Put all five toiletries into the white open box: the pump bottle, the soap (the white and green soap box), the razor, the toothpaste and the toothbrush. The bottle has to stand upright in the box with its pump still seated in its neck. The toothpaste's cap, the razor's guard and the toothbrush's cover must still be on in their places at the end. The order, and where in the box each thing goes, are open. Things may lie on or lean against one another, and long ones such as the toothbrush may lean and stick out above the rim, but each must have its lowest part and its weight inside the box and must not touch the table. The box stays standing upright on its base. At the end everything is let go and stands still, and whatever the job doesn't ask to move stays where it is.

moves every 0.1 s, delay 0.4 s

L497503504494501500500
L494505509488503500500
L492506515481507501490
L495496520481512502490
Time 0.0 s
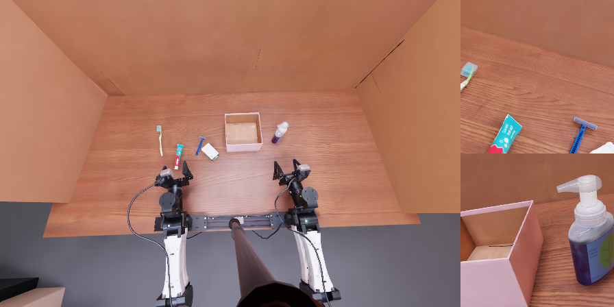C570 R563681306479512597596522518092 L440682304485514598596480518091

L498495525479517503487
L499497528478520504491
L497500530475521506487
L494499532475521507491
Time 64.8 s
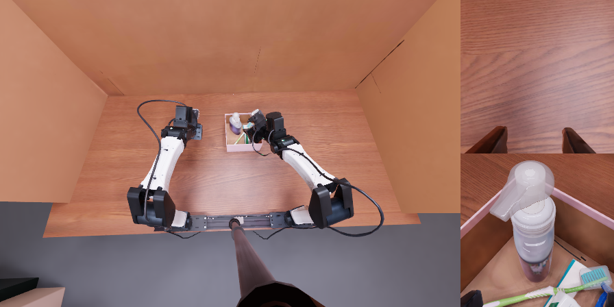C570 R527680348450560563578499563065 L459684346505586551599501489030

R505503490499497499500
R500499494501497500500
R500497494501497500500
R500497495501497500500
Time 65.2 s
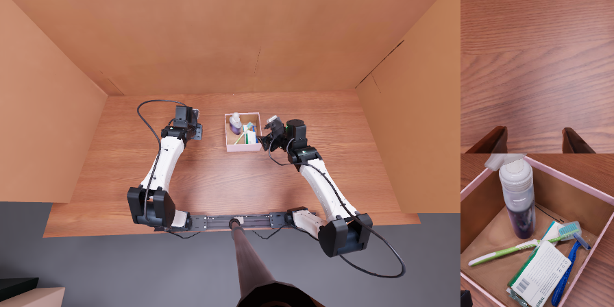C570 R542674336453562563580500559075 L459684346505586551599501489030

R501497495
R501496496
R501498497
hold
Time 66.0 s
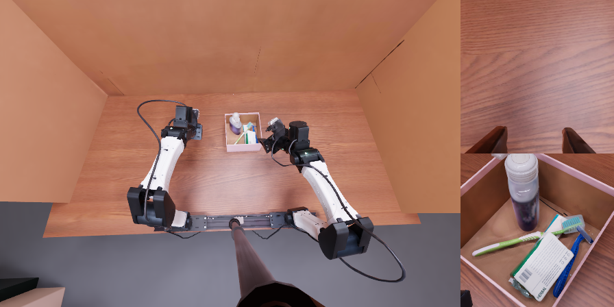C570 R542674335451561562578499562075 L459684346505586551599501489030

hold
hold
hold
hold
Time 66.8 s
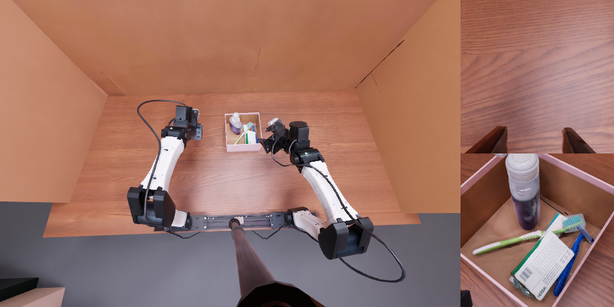C570 R542674335451562562578499562075 L459684346505586551599501489030

hold
hold
hold
hold
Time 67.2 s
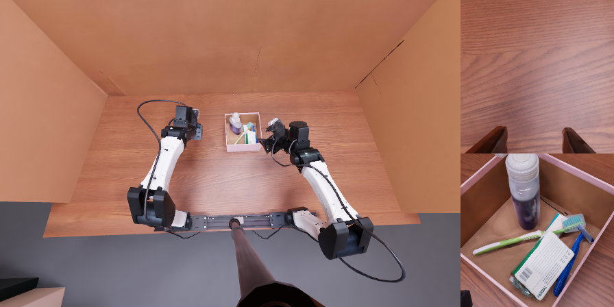C570 R542674335451562562578499562075 L459684346505586551599501489030

done
